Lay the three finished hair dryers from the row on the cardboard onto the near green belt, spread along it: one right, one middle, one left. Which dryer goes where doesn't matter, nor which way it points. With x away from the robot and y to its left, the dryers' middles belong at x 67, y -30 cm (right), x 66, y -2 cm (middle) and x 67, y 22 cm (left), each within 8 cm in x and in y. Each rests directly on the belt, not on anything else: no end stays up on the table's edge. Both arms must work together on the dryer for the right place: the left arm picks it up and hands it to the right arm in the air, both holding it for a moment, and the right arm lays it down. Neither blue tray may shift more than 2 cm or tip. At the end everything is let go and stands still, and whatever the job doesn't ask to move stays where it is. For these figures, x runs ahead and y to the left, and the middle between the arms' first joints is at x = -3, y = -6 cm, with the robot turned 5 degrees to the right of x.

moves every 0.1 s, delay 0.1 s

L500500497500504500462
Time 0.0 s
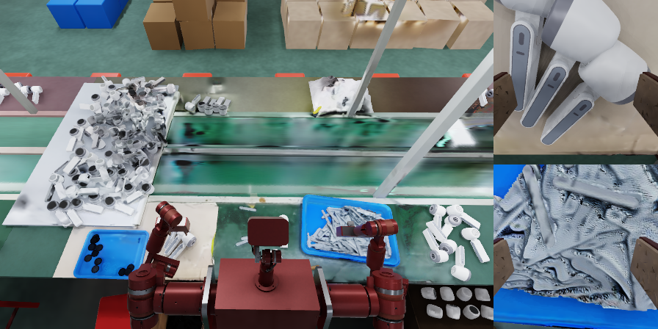C556 R621821361501596527600500495074e637808304 L412822363500600499600500498074e391802322

R500498502 L500500494500507500461
R500498502 L500502490501514500487
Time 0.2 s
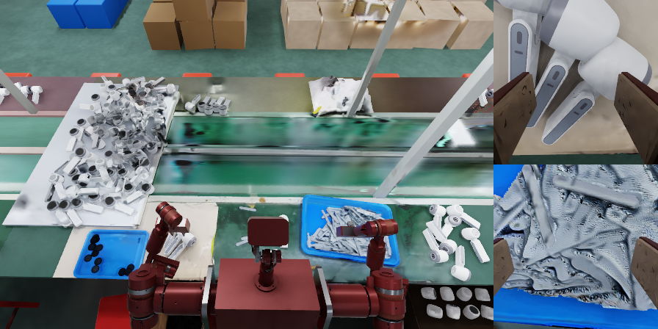C556 R621821361501596527600500495074e637808304 L412822362500600499600500493039e390802321

L501503485502520500500e474496487
L501504482502523499500e469495484
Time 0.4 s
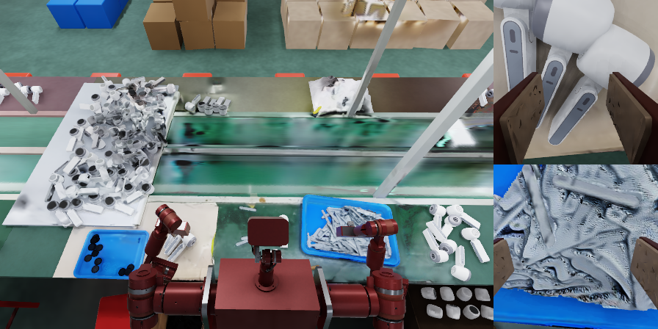C556 R621821361501596527600500495074e637808304 L413823359501600501597500477038e386802318

L500505481502526499500
L500506482502523500500
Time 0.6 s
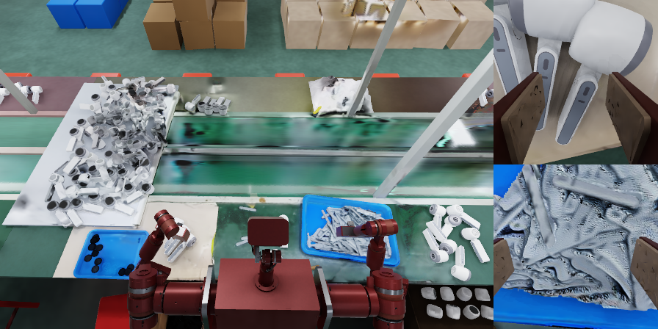C556 R621821361501596527600500495074e637808304 L413824356502600503590499457037e381802315

L500507483502521500500
L500506487501515500500
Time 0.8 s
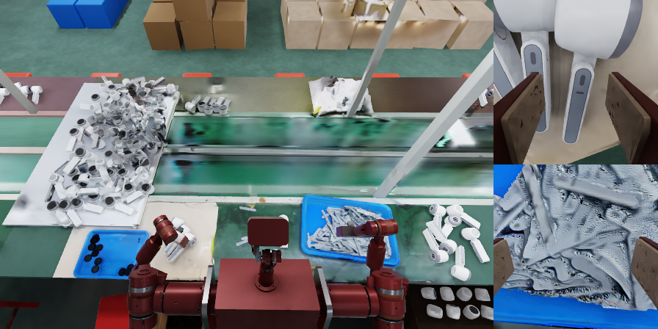C556 R621821361501596527600500495074e637808304 L413825352503600504582500443037e378802311

L499504492500509500500e488496492
L499501496500505500500e492496498
